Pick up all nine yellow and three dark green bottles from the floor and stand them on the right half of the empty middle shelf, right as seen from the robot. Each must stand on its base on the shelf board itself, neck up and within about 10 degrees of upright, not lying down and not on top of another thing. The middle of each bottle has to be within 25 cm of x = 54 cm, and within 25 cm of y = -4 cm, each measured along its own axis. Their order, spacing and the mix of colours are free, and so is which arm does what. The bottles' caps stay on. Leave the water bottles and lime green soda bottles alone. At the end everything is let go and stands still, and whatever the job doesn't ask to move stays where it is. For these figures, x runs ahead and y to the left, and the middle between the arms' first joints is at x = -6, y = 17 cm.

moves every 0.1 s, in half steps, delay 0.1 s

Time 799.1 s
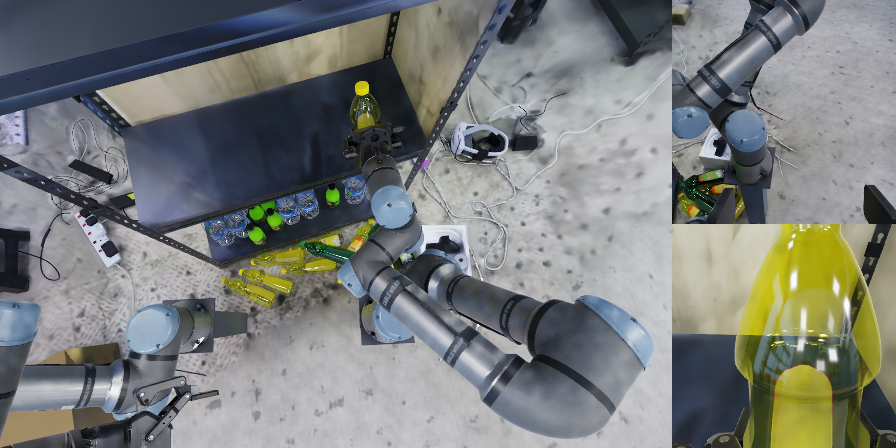C575 R524700369492547588598489515067 L464637211577563507514494401087

R570506662537530521490
R561516665533526518490
R548522658526520515490
R537526652518514511490
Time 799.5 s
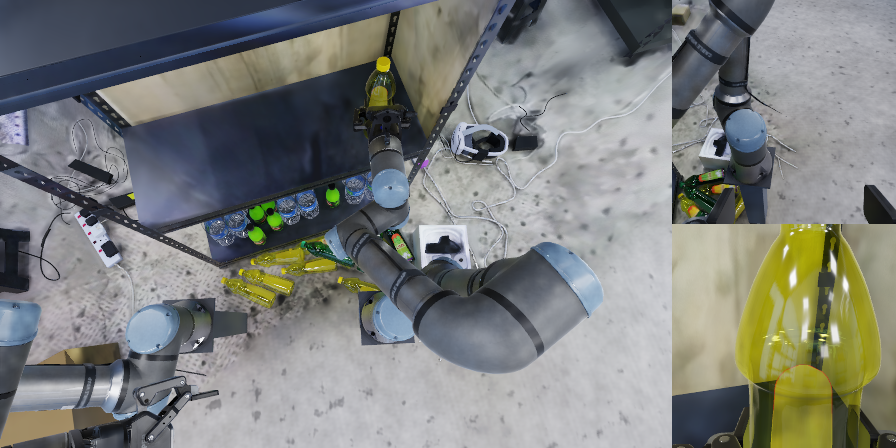C575 R533700389501532595600496501067 L464637211577563507514494401087

R526520634513508506490
R517514616508504503490
R508508583
R505502552
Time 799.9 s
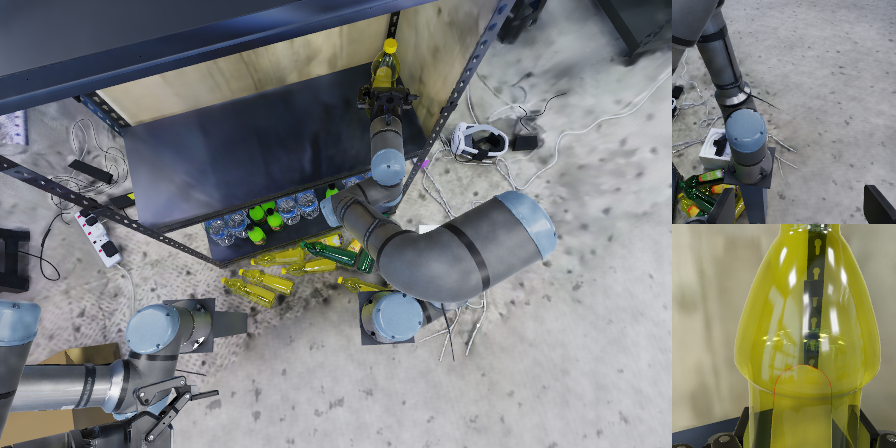C575 R536703406504527596600500496067 L464637211577563507514494401087

R501498529
R502496513
R501494506
R500494502
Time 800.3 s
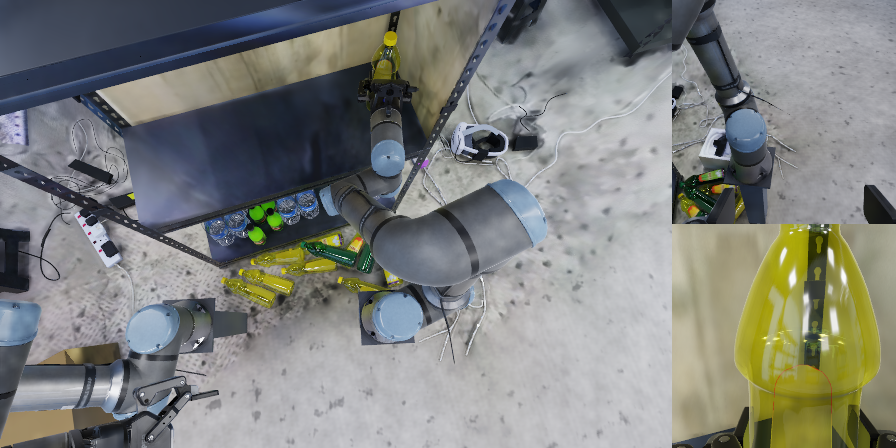C575 R537704411504526596600500496067 L464637211577563507514494401087

R500494500
R500496500
hold
hold
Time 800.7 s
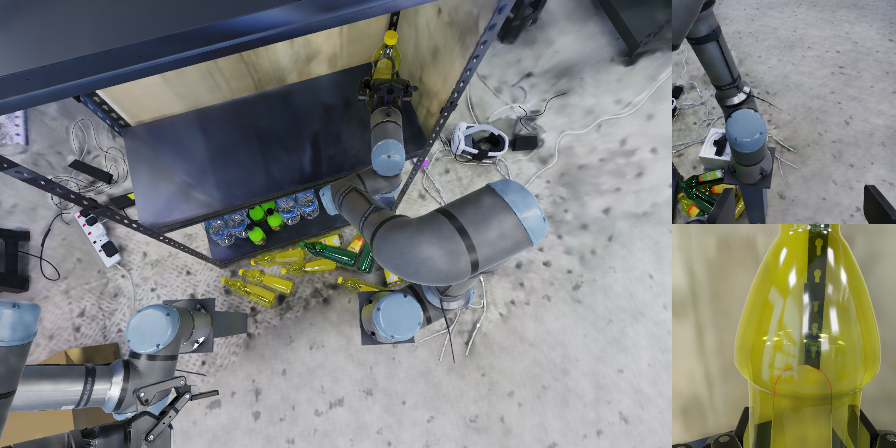C575 R537703411504526597600500496067 L464637211577563507514494401087

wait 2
R499502516
R501504533
R501508551
R501514563498500502490
R502518569
R502520569
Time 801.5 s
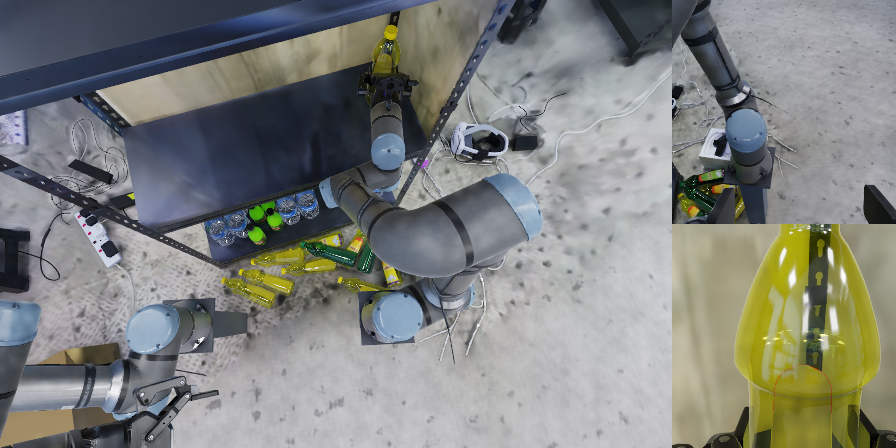C575 R537703416504525597600500496067 L464637211577563507514494401087

R503520567
R503522563
R502522557
R503522553
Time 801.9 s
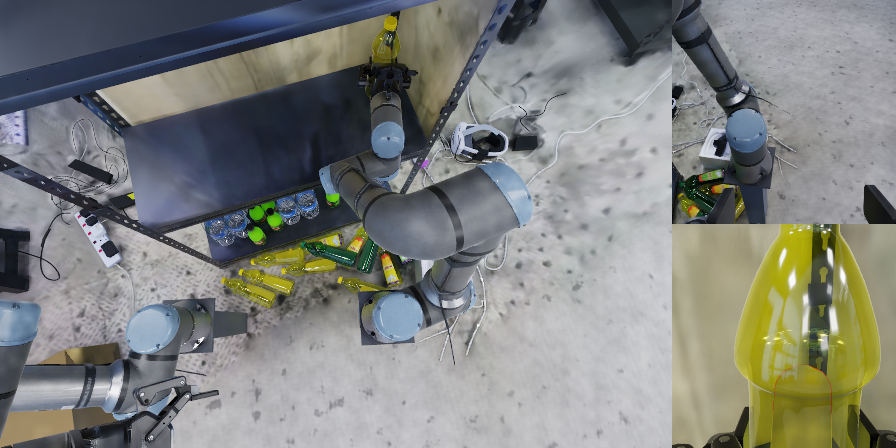C575 R537705424504526597600501496067 L464637211577563507514494401087

R502522547
R501524543
R500524535
R501524529
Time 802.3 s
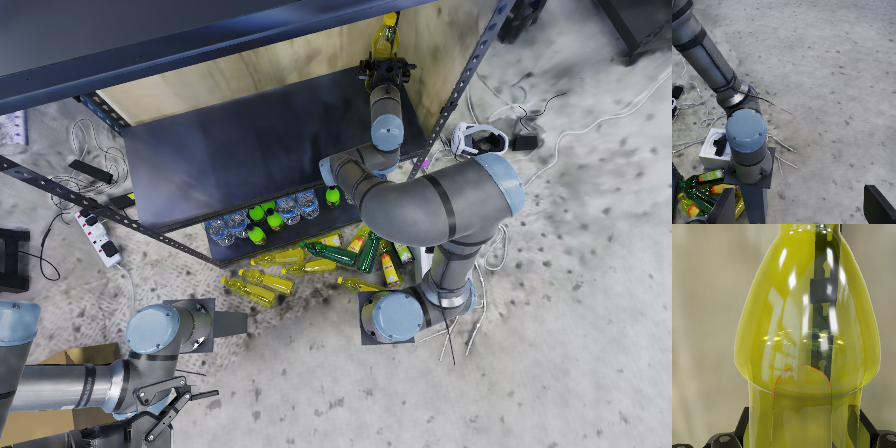C575 R537708430504526596600501496066 L464637211577563507514494401087

R501522518
R500520512
R501516506500500500514
R499512504500500500514
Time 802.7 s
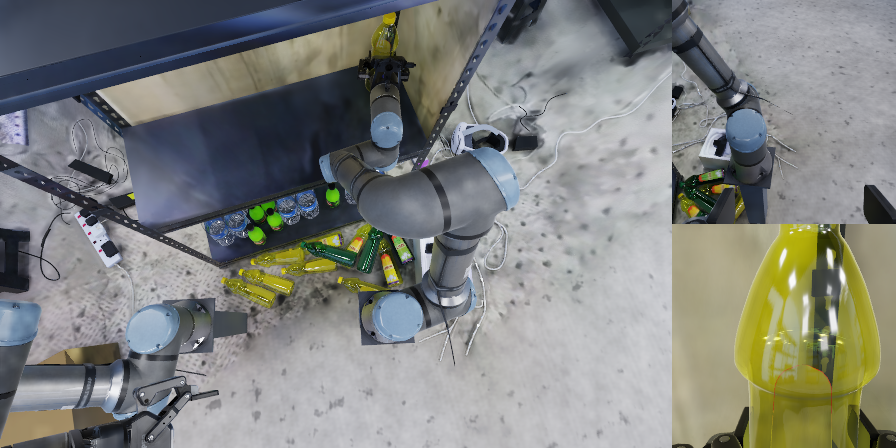C575 R538710433504526596600501496066 L464637211577563507514494401087

R500508502500500500514
R500506502498500500514
R500506502498500500511
R500508500
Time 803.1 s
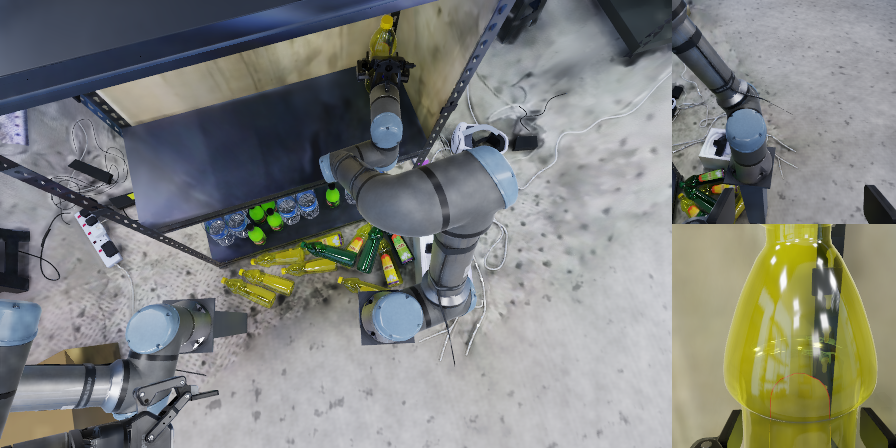C575 R537710433504526597600501496080 L464637211577563507514494401087

R500508500
R500506500
R500504500
hold
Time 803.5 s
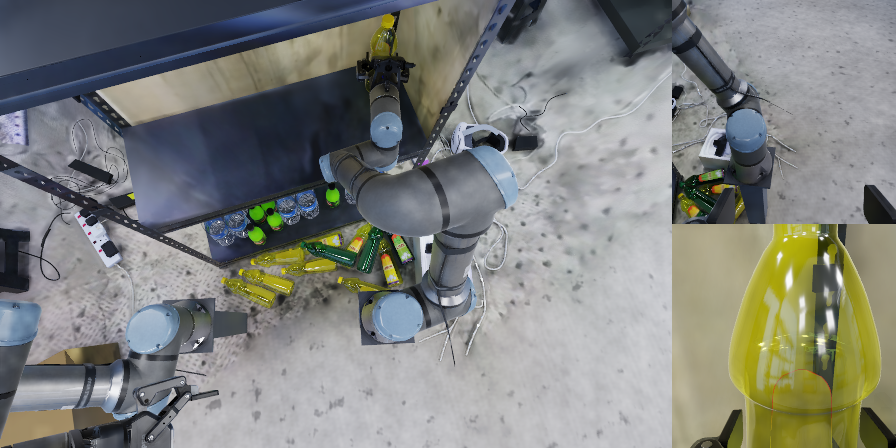C575 R537711433504527596600501496080 L464637211577563507514494401087

hold
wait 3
R498500475
R499500449
R495494410
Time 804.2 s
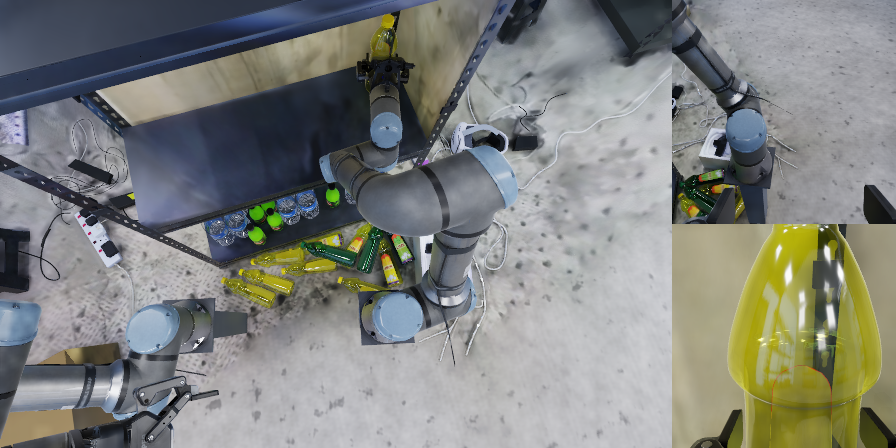C575 R538712432504527596600501496080 L464637211577563507514494401087

R493488377
R489496340494494499500
R485506313486488498500
R488526295474478498500
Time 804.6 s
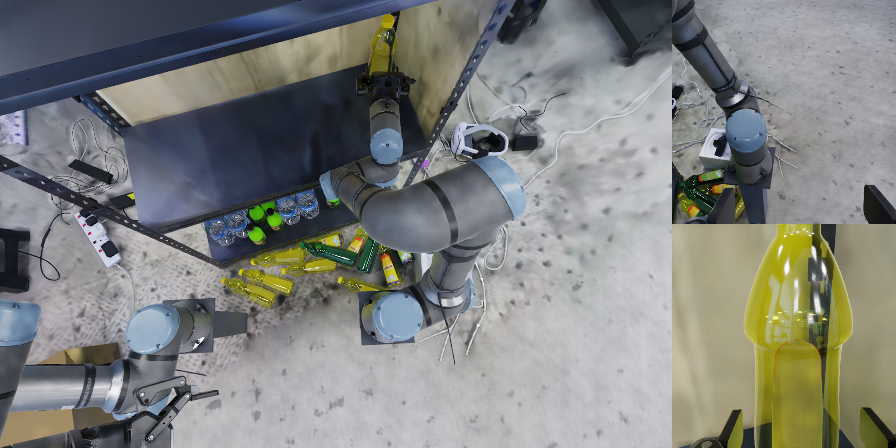C575 R537712419503528596600500496080 L464637211577563507514494401087

R492544286466470496500
R502564287458462497500
R509578291454458498500
R519590304452458498500
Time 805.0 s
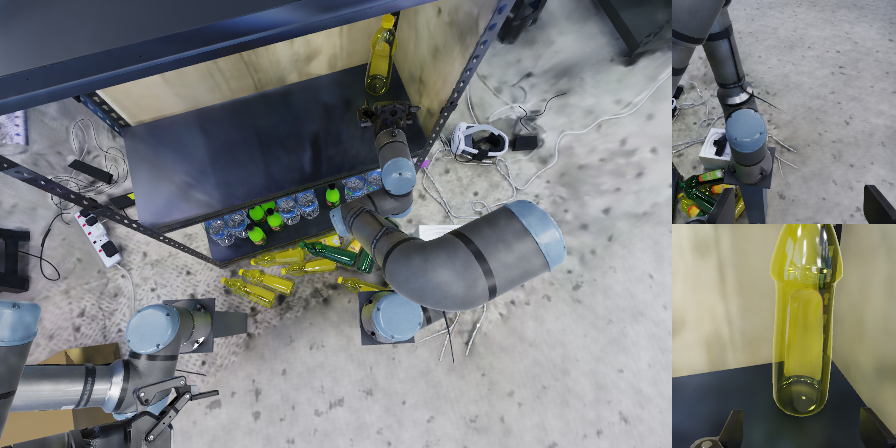C575 R536716394493540591600499508080 L464637211577563507514494401087

R529596318452458498500
R532604335454458498508
R536608350454458498508
R535618366456460497508
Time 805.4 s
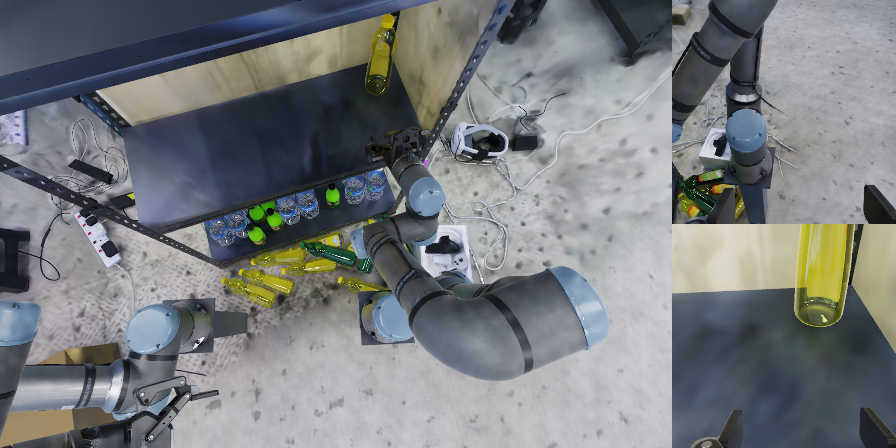C575 R539727372479558579597501525080 L464637211577563507514494401087

R533626378456460497508
R528634393458460497500
R524642405460460495500
R518654416462462496500
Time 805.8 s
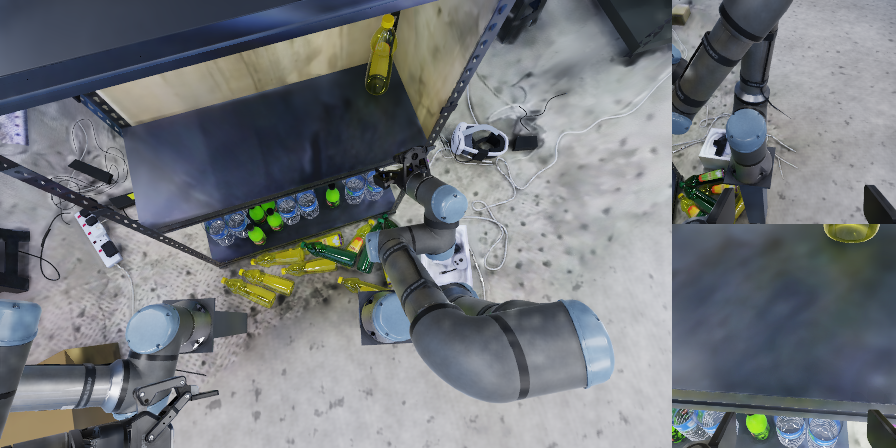C575 R543743357468571562591505540088 L464637211577563507514494401087

R513662423465462494500
R505676426465462492500
R498688429466462488500
R486700431466460484500
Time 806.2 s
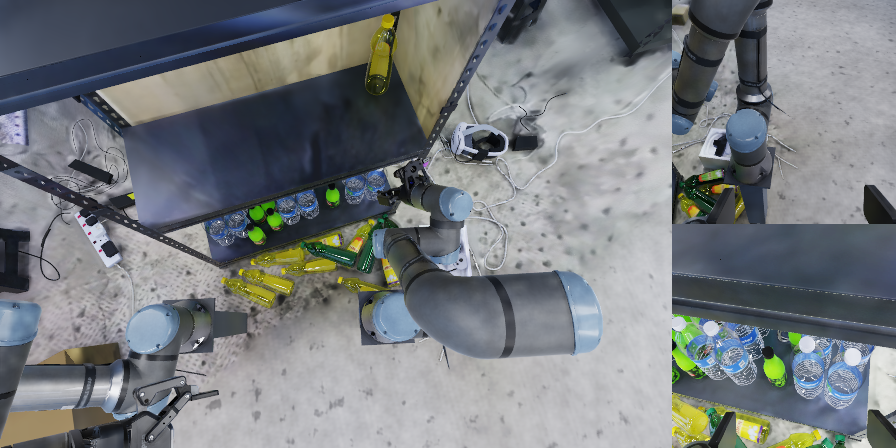C575 R545762348462581545584510553088 L464637211577563507514494401087

R475708431469460480500
R460712434470460477500
R448714438473462471500
R430712445475462465500
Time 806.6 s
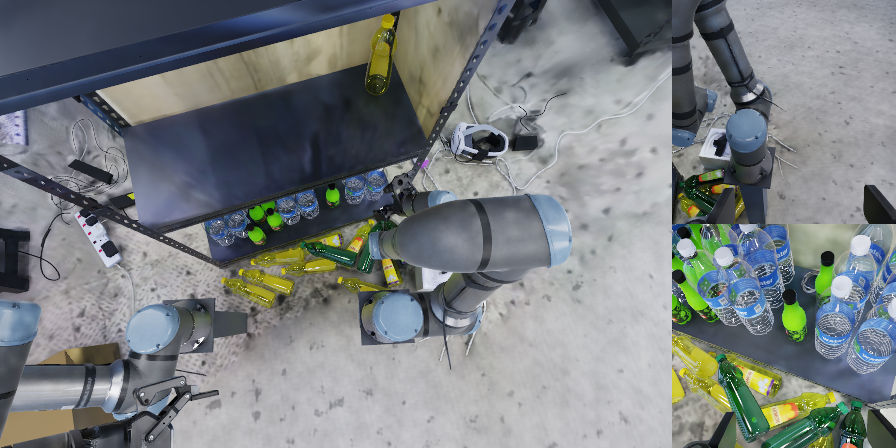C575 R542787340462589527575513565088 L464637211577563507514494401087

R417708453478462460500
R402702459481464456500
R391696463486464451500
R379690463493466448500
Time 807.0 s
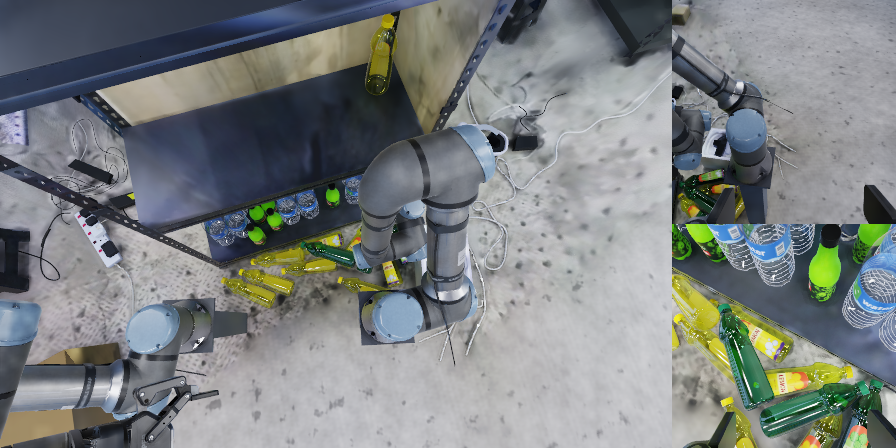C575 R533812334474596512566509575088 L464637211577563507514494401087

R373686460499466447500
R368680453507466446500
R367676447513466447500
R369672435521464449500
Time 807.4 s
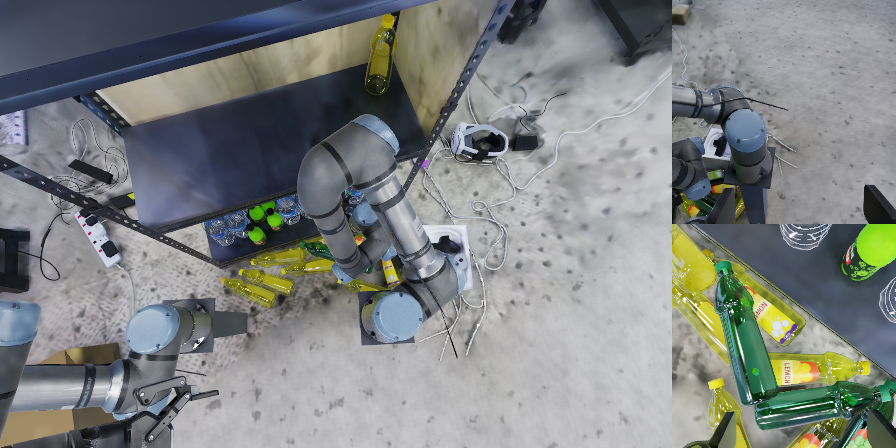C575 R518835329494600507556497583088 L464637211577563507514494401087

R373668425527464452500
R384656421532466457500
R394644419533466463500
R411624426532470469500
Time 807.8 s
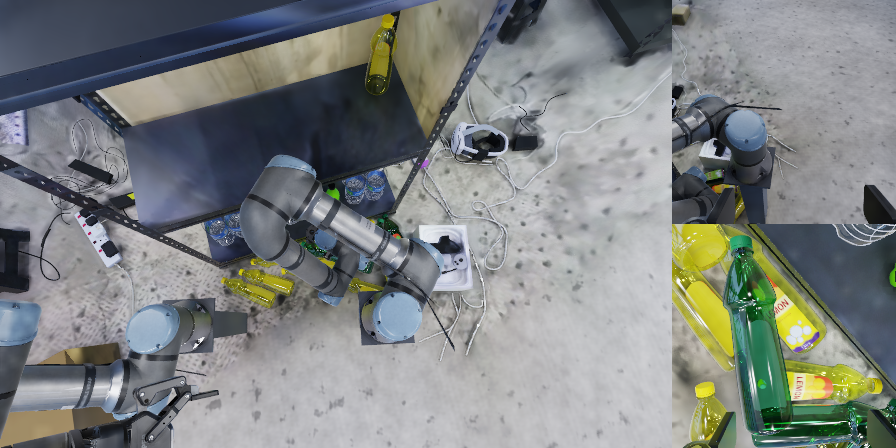C575 R502855321513598517541479589088 L464637211577563507514494401087

R426604435529474474500
R449572453521482483500
R467546470514488490500
R481526482509494495500
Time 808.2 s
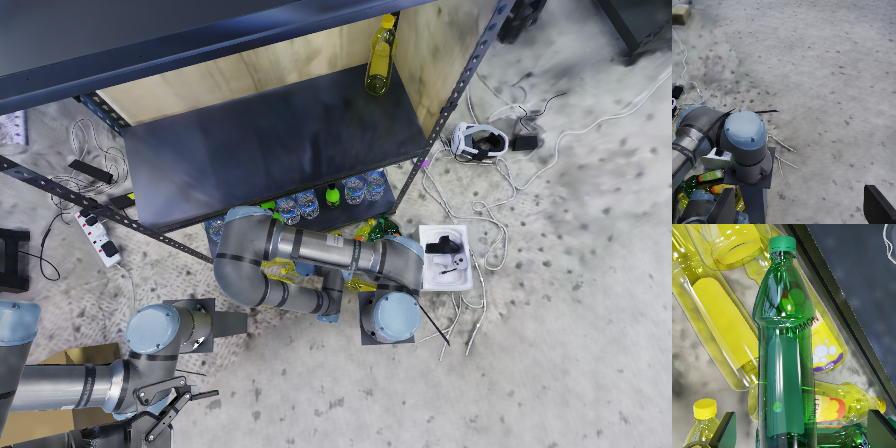C575 R493868313522593530528465589088 L464637211577563507514494401087

R489512492
R494506497
R496504499
hold
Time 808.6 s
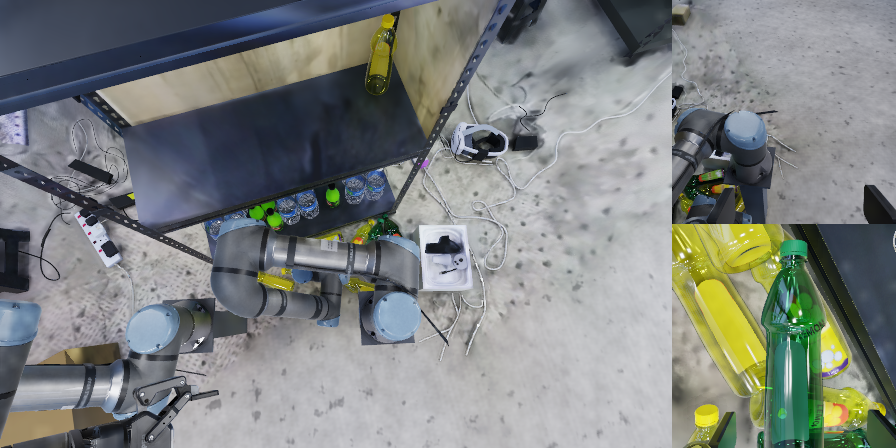C575 R492870311522592533526462589088 L464637211577563507514494401087

hold
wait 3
R505514507
R510532512
R517546519
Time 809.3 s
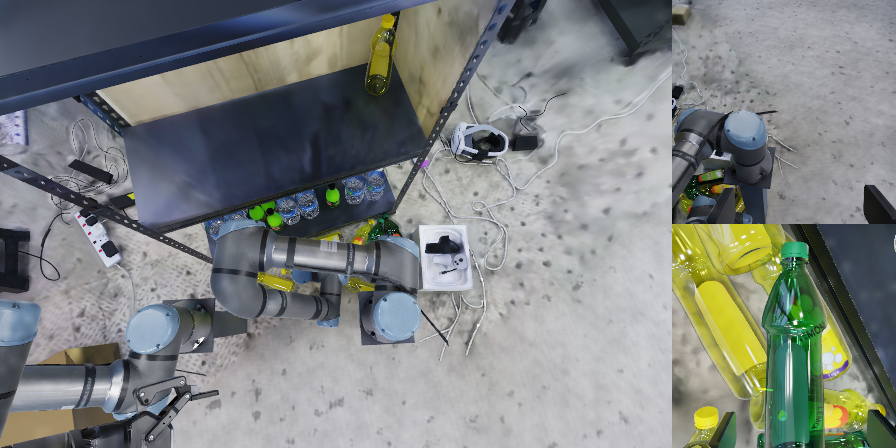C575 R492871312522592533525462589088 L464637211577563507514494401087

R518554523500498502500
R520558524
R520558524
R520558524
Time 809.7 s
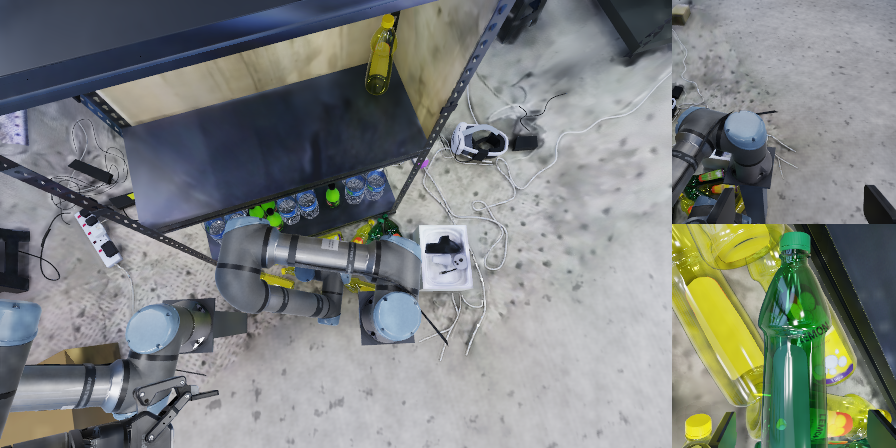C575 R494877314522592533525462589088 L464637211577563507514494401087

R518556523
R517554521
R515552521
R513548518
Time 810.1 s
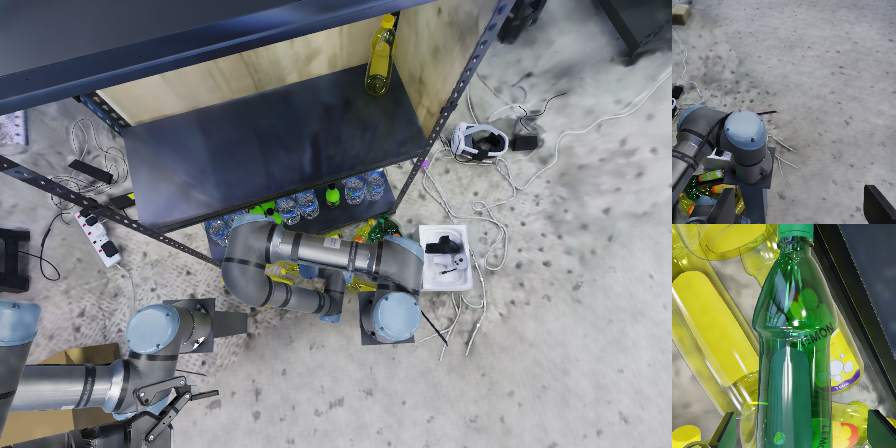C575 R496884317522592533525462589088 L464637211577563507514494401087

R511546518
R509544516
R509542516
R510538514
